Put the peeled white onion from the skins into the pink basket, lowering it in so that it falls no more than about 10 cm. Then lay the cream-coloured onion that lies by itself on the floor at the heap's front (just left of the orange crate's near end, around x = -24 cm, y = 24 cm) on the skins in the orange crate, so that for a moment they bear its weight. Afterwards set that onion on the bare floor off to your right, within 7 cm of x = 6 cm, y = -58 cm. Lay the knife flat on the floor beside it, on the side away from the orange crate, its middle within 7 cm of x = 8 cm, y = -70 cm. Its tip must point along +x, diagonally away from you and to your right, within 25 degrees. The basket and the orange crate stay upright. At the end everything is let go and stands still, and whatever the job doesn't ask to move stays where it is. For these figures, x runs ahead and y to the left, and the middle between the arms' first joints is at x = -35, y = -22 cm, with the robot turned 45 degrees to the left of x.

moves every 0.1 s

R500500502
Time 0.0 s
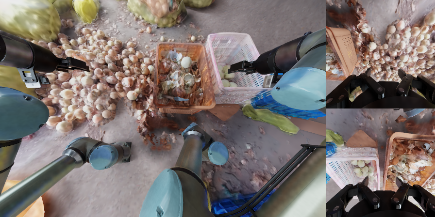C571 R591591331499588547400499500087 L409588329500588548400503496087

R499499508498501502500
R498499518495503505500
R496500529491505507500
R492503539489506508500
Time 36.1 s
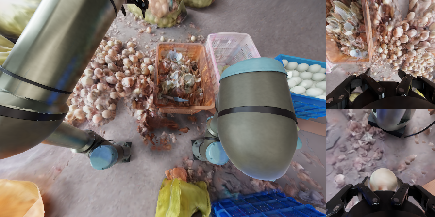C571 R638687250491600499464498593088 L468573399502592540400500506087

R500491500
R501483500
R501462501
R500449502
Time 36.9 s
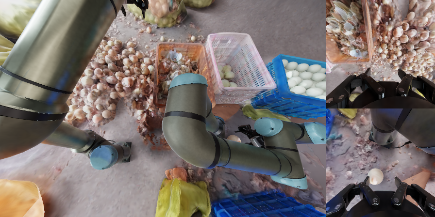C571 R630660258493600498458499591078 L468573399502592540400500506087

R462457532501491499487
R462457532501492498493
R462457532501491499487
R462457532501492498494
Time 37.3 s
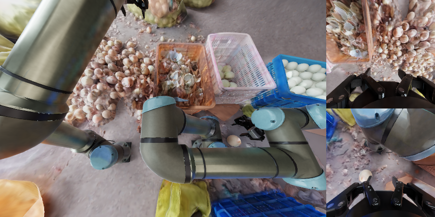C571 R618646268495600498449499586068 L468573399502592540400500506087

R462457532501491499487
R462457532501492498493
R462457532501491499487
R461458532501492499493
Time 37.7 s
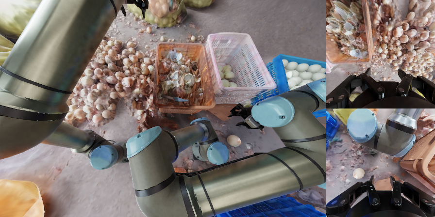C571 R604631280497600499440499580055 L468573399502592540400500506087

R461458533500491499487
R461458532500492499493
R462457532500491499487
R462458531501492499493
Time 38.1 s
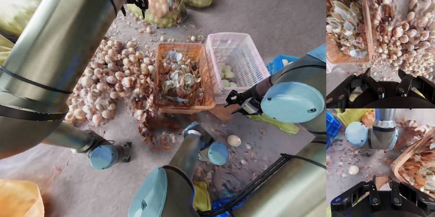C571 R590615292499600499432500573042 L468573399502592540400500506087

R464461530501492499488
R467465527501493499494
R481479516500496499495
R492491507
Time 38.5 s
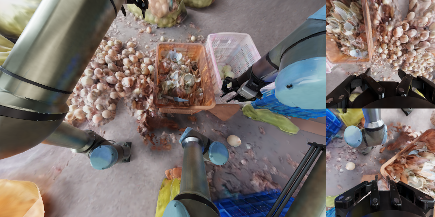C571 R579602302500600501426500567030 L468573399502592540400500506087

hold
hold
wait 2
R499500503500497501500
R493502509500489501500
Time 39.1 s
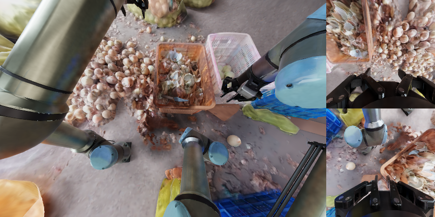C571 R579603302500600500424500565030 L468573399502592540400500506087

R484504518500478500500
R473506527500467500500
R462509533500459500500
R450512536500452500500
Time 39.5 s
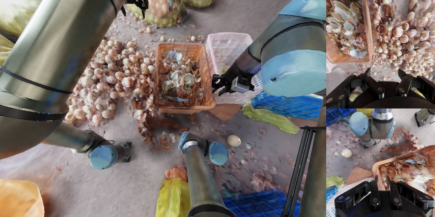C571 R571604310500600500407500536030 L468573399502592540400500506087

R437516535500447500500
R427518531500443500500
R419521525500443500500
R413523516500444500500
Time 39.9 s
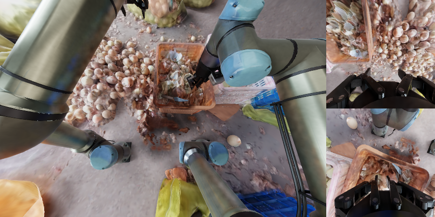C571 R546611322500600500405500468030 L468573399502592540400500506087

R413524507500447500500
R419523499500453500500
R430520494500460500500
R445516492500470500500
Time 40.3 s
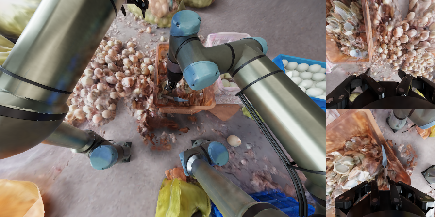C571 R516619323500600500441500419030 L468573399502592540400500506087

R465510493500481500500
R484505496500492500500
R496501499
hold
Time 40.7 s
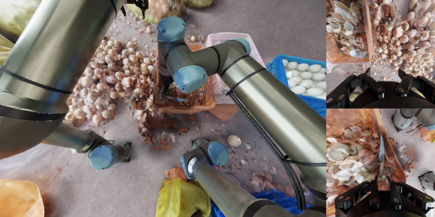C571 R507622322500600500456500410030 L468573399502592540400500506087

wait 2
R500504501
R500508502
R499511502
R500512502
R500508501
